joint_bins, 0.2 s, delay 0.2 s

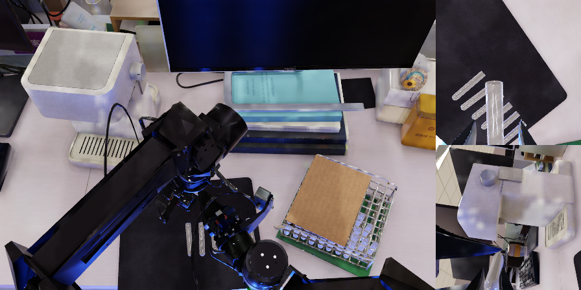R joints 52 110 43 72 19 80, 344 60 171, 83 56 6, 13 -10 -99, 10. L joints -38 117 121 -85 -18 -97, 360 84 178, 25 15 -95, 84 -52 14, 29. Camera 3 -1 866, 54 4 -84, 2 -100 -4

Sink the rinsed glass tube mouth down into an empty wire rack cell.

118 107 113 114 105 114 12 129 127 127 129 128 131 86
